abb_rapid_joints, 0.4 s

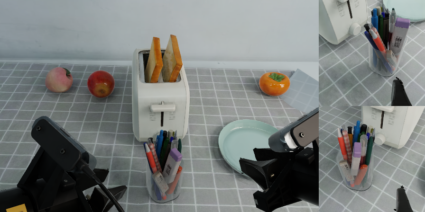R joints 33 58 -29 -2 8 0, 259 -130 192, 70 45 -56, 55 -84 1, 27. L joints -43 58 -28 2 8 -4, 222 89 185, 61 -56 -57, -68 -73 -1, 32. Camera 16 29 525, 74 -3 -67, -1 -100 3
T_ROB_R: MoveAbsJ [33.4,57.8,-29.0,-1.9,8.5,0.4], vmax, fine, tool0;
T_ROB_R: g_MoveTo 27.2;
T_ROB_L: MoveAbsJ [-42.7,57.7,-27.6,2.0,7.7,-3.7], vmax, fine, tool0;
T_ROB_L: g_MoveTo 31.9;

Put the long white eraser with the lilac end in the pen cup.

T_ROB_R: g_MoveTo 28.0;
T_ROB_L: MoveAbsJ [-42.2,57.0,-28.7,3.4,9.3,-4.9], vmax, fine, tool0;
T_ROB_L: g_MoveTo 30.9;
